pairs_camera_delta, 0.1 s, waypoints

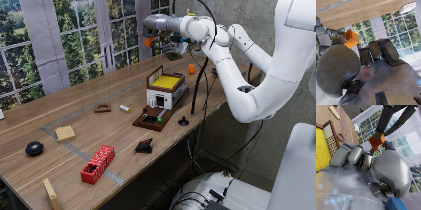R -16 -289 1098, -87 -9 -48, 41 -67 -62, 39, tips -72 -135 230, -70 -187 231, -38 -144 129, -10 -143 128, 2 -156 117. L -30 -290 1059, -34 50 80, -89 -43 -12, 44, tips -68 137 224, -66 191 224, -30 148 125, -9 148 127, 6 160 114. Camera 550, 0 -88 -48

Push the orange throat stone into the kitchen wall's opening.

R: position x=+0 y=+0 z=+0 rotation rx=+0.0 ry=-0.1 rz=+0.1 grip=-15 middle middle_x=+0 middle_y=+0 middle_z=+0 | L: position x=+5 y=-4 z=-10 rotation rx=+0.8 ry=+0.1 rz=-0.3 grip=+4 thumb thumb_x=+0 thumb_y=+0 thumb_z=+0 index index_x=+0 index_y=+0 index_z=+0
